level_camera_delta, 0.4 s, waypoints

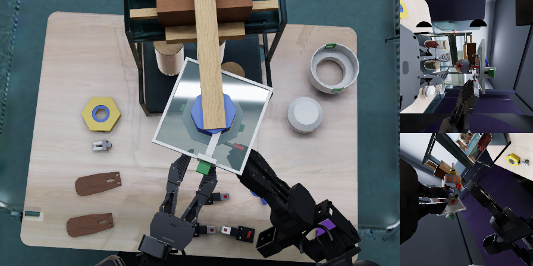R 67 855 133, -69 -36 62, -27 -67 -69, 11. L 0 951 142, 36 0 93, 93 0 -36, 34. Camera 1206, 0 98 20, 100 0 0

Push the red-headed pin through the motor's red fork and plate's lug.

R500500500500500500489 L521500555500500500499
